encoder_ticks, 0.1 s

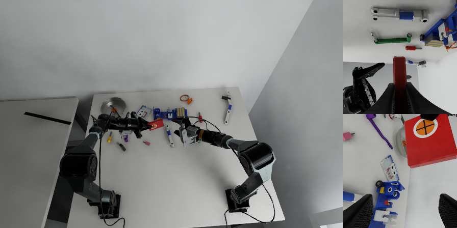R joints 22 95 -37 -54 -41 -42, 327 -28 171, 52 78 -34, 39 14 91, 74. L joints -3 91 -55 -65 57 -73, 319 110 201, 22 -78 -58, 96 28 -1, 13. Camera -187 15 1029, 57 -2 -82, -4 -100 -1
2298,3125,1623,1428,1579,1569,74,2017,3084,1423,1313,2702,1217,13

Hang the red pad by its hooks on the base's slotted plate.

2285,3168,1646,1454,1588,1608,75,2000,3055,1401,1413,2636,1299,0
